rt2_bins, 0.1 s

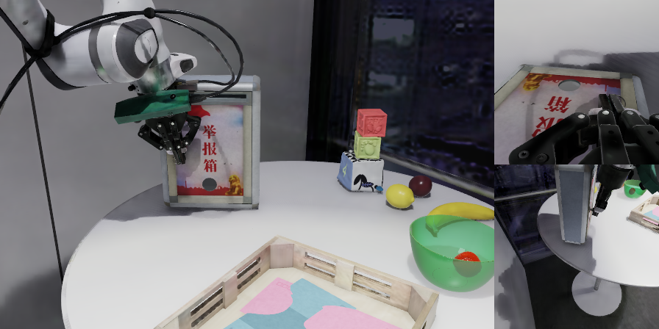R 599 319 135, 29 7 -95, -77 60 -19, 6. Camera 209 -503 473, 52 77 -37, 83 -56 0

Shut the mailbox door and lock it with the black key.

0 128 128 128 128 128 128 255
